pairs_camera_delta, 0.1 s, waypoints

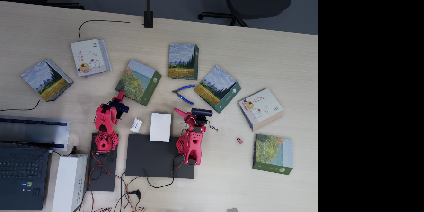R 151 39 923, 3 -32 95, 86 49 14, 115. L -171 -71 915, 28 -85 45, -8 44 89, 4. Camera 945, 5 -17 -98

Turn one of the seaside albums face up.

L: position x=+1 y=+3 z=+2 rotation rx=+0.2 ry=-0.3 rz=+0.1 grip=-4
